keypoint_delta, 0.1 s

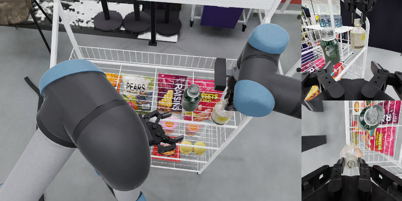R 250 645 341, 0 100 0, 14 0 99, 30. L 81 729 290, 88 27 40, 42 0 -91, 85. Camera 1071, -1 88 47, 100 1 0

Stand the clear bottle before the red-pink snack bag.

R484502480503500529495500470 L524502490502501498496501506
